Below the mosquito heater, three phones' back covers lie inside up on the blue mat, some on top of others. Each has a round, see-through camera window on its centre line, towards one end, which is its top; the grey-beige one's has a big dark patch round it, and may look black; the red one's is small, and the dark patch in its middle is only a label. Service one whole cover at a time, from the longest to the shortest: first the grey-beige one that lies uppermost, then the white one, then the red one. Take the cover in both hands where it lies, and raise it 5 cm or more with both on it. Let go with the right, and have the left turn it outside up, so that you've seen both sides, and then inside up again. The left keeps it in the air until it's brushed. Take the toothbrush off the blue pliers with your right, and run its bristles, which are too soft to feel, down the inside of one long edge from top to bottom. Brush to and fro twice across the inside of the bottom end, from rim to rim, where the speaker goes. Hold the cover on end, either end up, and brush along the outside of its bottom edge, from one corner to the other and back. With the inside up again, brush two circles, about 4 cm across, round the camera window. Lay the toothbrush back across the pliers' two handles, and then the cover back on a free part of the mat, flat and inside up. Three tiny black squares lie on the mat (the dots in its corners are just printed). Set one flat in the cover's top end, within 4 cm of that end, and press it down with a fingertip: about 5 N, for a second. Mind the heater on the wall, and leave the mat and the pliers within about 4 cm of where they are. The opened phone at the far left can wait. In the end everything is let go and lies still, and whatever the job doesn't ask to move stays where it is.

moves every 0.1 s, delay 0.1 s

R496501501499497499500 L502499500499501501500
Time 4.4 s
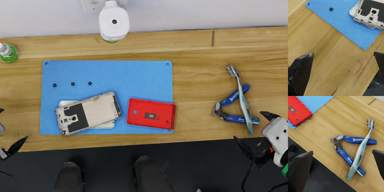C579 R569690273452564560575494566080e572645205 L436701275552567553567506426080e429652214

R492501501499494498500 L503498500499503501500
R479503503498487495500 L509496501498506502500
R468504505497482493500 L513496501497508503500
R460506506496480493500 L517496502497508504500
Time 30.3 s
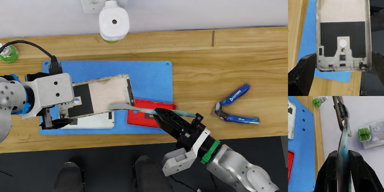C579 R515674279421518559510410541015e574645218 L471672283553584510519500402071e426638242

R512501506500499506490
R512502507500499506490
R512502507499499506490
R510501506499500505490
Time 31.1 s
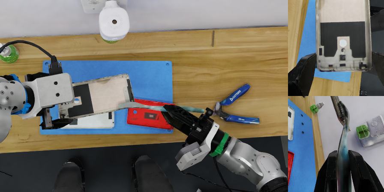C579 R519676281416509554518411543015e573647223 L471672283553584510519500402071e426638242

R505498504
R504498504
R504497505
R504497505
R504498504
R504497504
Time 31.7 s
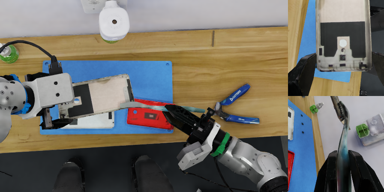C579 R520676281416509554518412543015e573647223 L471672283553584510519500402071e426638242

R503498503
R502499501
hold
hold
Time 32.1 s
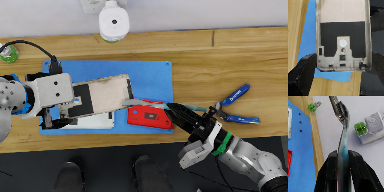C579 R521675282417508555519412543015e573647223 L471672283553584510519500402071e426638242

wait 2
R499501503
R498502507498499501490
R497503516497499501490
R495505521496499501490
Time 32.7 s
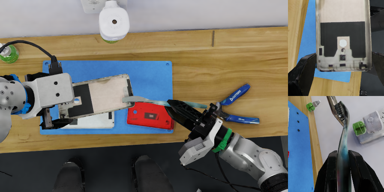C579 R521675284417508555520412542015e573647226 L471672283553584510519500402071e426638242

R494505525497499500490
R495505527
R496505521
R498505515
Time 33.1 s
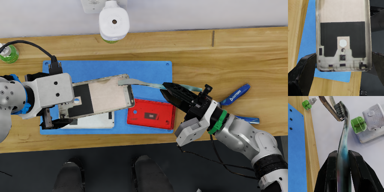C579 R519675293416508554520412544015e569649233 L471672283553584510519500402071e426638242

R499504502
R500503494
R502501482
R504500476
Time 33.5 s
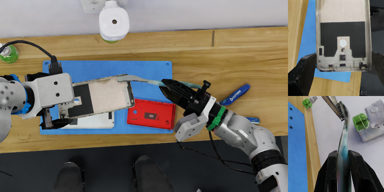C579 R519676293416509554520413546015e568649234 L471672283553584510519500402071e426638242

R503498473
R502498472
R501498478
R501499484
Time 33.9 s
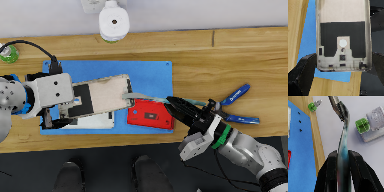C579 R521676284416509554520414546015e572648227 L471672283553584510519500402071e426638242

R499499496
R498501505
R496502516
R494503523
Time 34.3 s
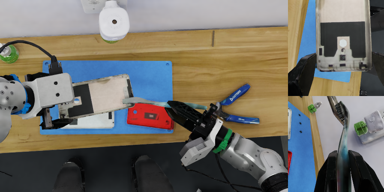C579 R521675284416508554520413544015e573647226 L471672283553584510519500402071e426638242

R494503527
R495504527
R496505521
R498505515
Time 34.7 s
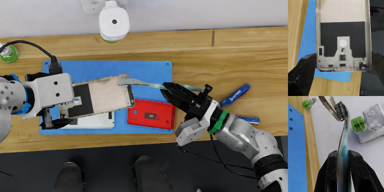C579 R519675293416508554520412544015e569649233 L471672283553584510519500402071e426638242

R499504502
R500502494
R501501482
R504500477
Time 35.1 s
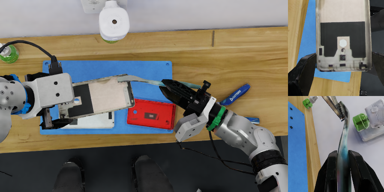C579 R519676293416509553519413546015e569649234 L471672283553584510519500402071e426638242

R504498473
R502498472
R501498478
R500499485
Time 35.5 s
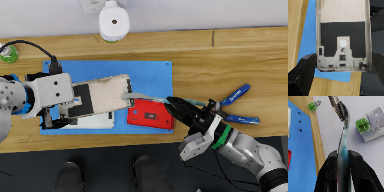C579 R521676284416509554520414546015e572648226 L471672283553584510519500402071e426638242

R500496493
R500495496
R499485498e505495492
R499477500
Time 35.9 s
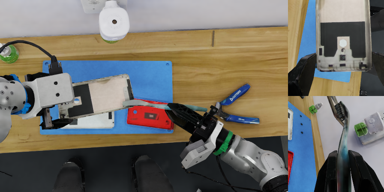C579 R521674281416509553519413545015e574646224 L471672283553584510519500402071e426638242

R500475502 L501499500501499498490
R501478503 L501499500502499495490
R501476503499500502490 L503496500505498488490
R501470504498499502490 L504492500507497483490
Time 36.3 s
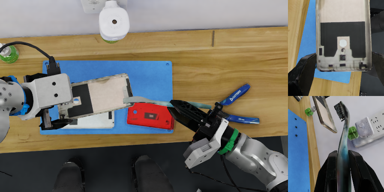C579 R521666282416509553519413545015e576642222 L471673283556582512521500402071e425639240

R499466504498499502490 L505489501509496479490
R498465504498499502490 L506487503510496477490
R496466503498499502490 L505487504511496477490
R495467503499499502490 L504487504511496477490
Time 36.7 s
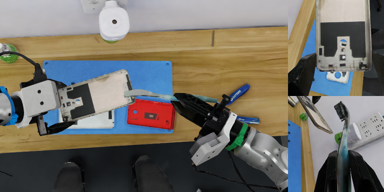C579 R521655283415508552520414547015e579635222 L472671282573565521526502403071e425644231

R493468502499499502490 L503487502511496477490
R492470501499499502490 L503488501510496477490
R490471500498499502490 L503488501510496478490
R489472500 L503488500510496478490
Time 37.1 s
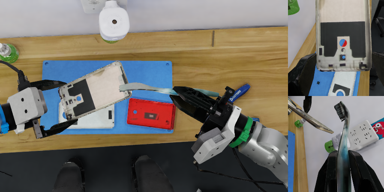C579 R519644284414507550521415548015e581628224 L473668283586540532533506406071e428650224

R487473500499499502490 L502489499509496478490
R486475499e500494504 L502490498509496477490
R485478499499499502490 L502490497509496477490
R484480498 L502491496509497477490
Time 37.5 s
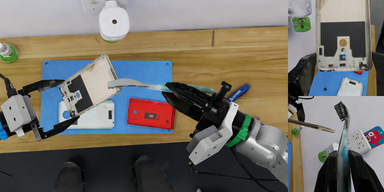C579 R514634283413506549522416550015e582624225 L474664284590513541540507409071e433656220

R483482497499499501490 L502491496508497478490
R484486497 L502492497507497480490
R489492498 L502494497505498485490
R491497498498500500490 L502496496505499487490
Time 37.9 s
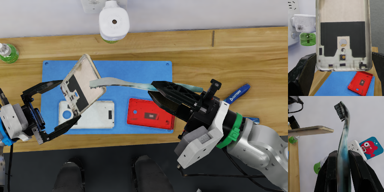C579 R508627282412504547523417550015e581623227 L474661283588486545546505412071e440661218

R492498499 L503496496504499488490
R492496499 L503496497504499489490
R493498499 L503496497503500490490
R495499500 L503497497503500492490
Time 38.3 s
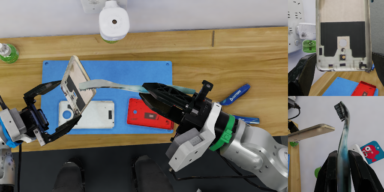C579 R505626281411504546523417552015e581623229 L474660283584473547549503413071e444663219

R495498500500500501490 L503497496503500491490
R494498500 L503496496503499490490e504501500
R494498500 L504496496503500489490e503501501
R497500501 L505498496502501493490
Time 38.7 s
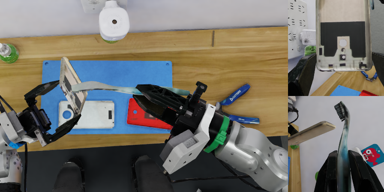C579 R502625280411504545523418552015e581624231 L473659283580463547551502414071e446664219

L505499497501501495490
R501500502 L505500496500502497490
R501500502 L505500496
R501499502 L505501496
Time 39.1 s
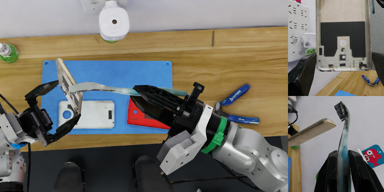C579 R502625280411504545523418553015e580624231 L473659283578459547552502415071e446664220

R501500502 L506501497
R501500502 L504500497
L502500498
hold
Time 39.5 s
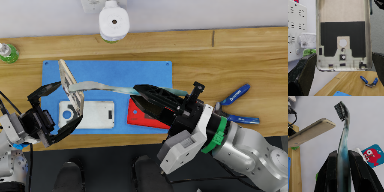C579 R502625280411504546523418553015e580624231 L474659282578458546551501414071e447664220

hold
hold
hold
hold
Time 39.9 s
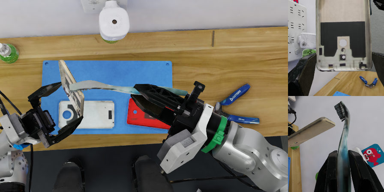C579 R502625280411504546524418553015e580625231 L475659282578458546551501414071e447664220

hold
R499507498498497499490
R499514497497495498490
R499518496497495498490
R499518497498497499490
R499514497
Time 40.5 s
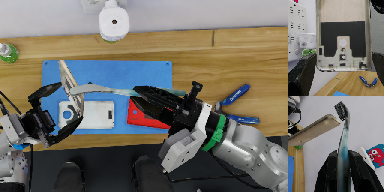C579 R502629280410506543521419555015e580626232 L475659282578458546551501414071e447664220

R499510498
R498506501 Le494497500
R496503503 Le493497500
R493502510
